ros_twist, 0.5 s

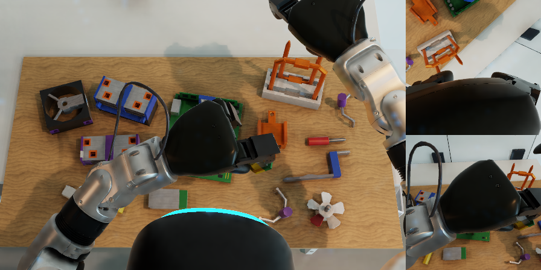R 423 -89 249, 38 25 -89, 47 78 42, 50, tips -32 53 137, -33 111 128, -56 40 57. L 234 -44 218, 18 -65 -74, 14 -73 67, 25, tips 2 67 131, 4 98 134, 43 42 57. Camera 0 0 859, 38 4 -92, 9 -100 -1

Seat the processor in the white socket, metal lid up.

right_twist: {linear: {x: 0.000, y: 0.000, z: 0.000}, angular: {x: 0.00, y: 0.00, z: 0.00}}
right_gripper: {position: 0.056}
right_thumb: {thumb_x: 0.000, thumb_y: 0.000, thumb_z: 0.000}
right_index: {index_x: 0.000, index_y: 0.000, index_z: 0.000}
right_middle: {middle_x: 0.000, middle_y: 0.000, middle_z: 0.000}
left_twist: {linear: {x: 0.083, y: 0.061, z: -0.012}, angular: {x: 0.38, y: -0.21, z: -0.04}}
left_gripper: {position: 0.000}
left_thumb: {thumb_x: 0.000, thumb_y: 0.000, thumb_z: 0.000}
left_index: {index_x: 0.000, index_y: 0.000, index_z: 0.000}
left_middle: {middle_x: 0.000, middle_y: 0.000, middle_z: 0.000}
